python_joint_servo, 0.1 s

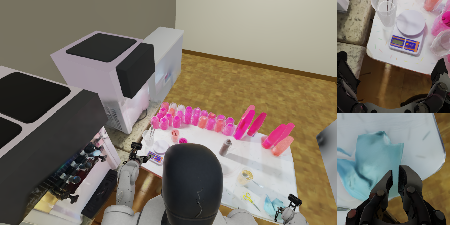R joints -121 -47 129 -75 -34 6 39, 167 -743 55, 33 -42 -85, -70 -71 8, 9. L joints 89 -84 -94 -127 77 -7 -65, 455 247 271, 80 -12 -59, -16 -99 -1, 121. Camera -77 49 1285, 68 1 -73, 3 -100 1
right.servo_j([-2.118, -0.822, 2.249, -1.310, -0.595, 0.103, 0.674])
right.gripper.move(0.009)
left.servo_j([1.551, -1.460, -1.636, -2.215, 1.348, -0.127, -1.130])
left.gripper.move(0.121)

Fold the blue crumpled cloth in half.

right.servo_j([-2.143, -0.827, 2.238, -1.367, -0.625, 0.138, 0.671])
right.gripper.move(0.000)
